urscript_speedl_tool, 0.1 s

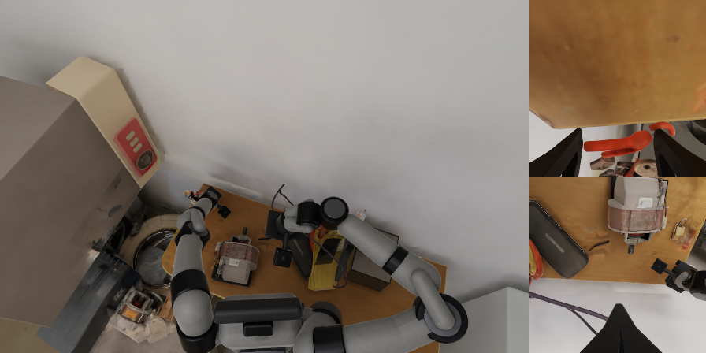R 19 882 340, -24 97 9, -96 -25 11, 0. L -296 1309 661, -33 90 29, -58 5 -81, 48. Camera 1366, -2 85 52, 100 2 0

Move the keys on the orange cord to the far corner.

speedl(in_tool([0.000, 0.000, 0.000, 0.00, 0.00, 0.00]), a=5) # right
rq_move(255) # right
speedl(in_tool([-0.009, -0.075, 0.022, 0.19, -0.07, 0.47]), a=5) # left
rq_move(158) # left
